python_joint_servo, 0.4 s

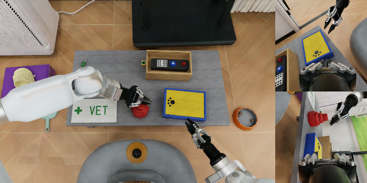R joints -76 8 -35 114 -32 -13 51, 313 -221 364, 84 51 -19, 23 -3 97, 36. L joints -11 -45 70 -101 -29 1 38, 396 -59 393, -5 -75 -66, -86 37 -35, 7. Camera 155 -4 1198, 34 0 -94, -1 -100 0
right.servo_j([-1.332, 0.145, -0.606, 1.993, -0.550, -0.228, 0.887])
right.gripper.move(0.036)
left.servo_j([-0.187, -0.792, 1.218, -1.770, -0.502, 0.025, 0.657])
left.gripper.move(0.007)

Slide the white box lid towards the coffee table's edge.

right.servo_j([-1.295, 0.153, -0.589, 2.082, -0.502, -0.129, 0.775])
right.gripper.move(0.045)
left.servo_j([-0.118, -0.565, 1.203, -1.888, -0.347, -0.210, 0.553])
left.gripper.move(0.010)
